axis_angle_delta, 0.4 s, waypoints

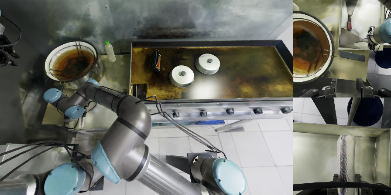R 339 458 63, -5 0 -100, -12 99 1, 33. L 491 598 469, 0 2 -100, -99 -13 -1, 40. Camera 89 2 922, 40 -1 -91, -2 -100 0

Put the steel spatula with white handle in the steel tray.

right position: 0.0 0.1 -3.6; gripper: 0.0
left position: 0.0 0.0 0.0; gripper: 4.0
